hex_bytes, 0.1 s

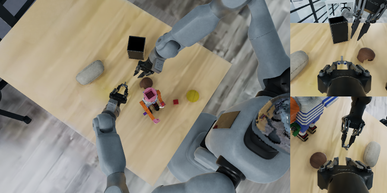R -62 1238 393, -50 85 -17, -84 -44 30, 23. L -130 1295 356, 23 58 78, 93 9 -35, 30. Camera 1356, -1 97 22, 100 1 0

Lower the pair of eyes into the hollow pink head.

80080080080F80D7D0CA37E483381A80181B7DCFFF
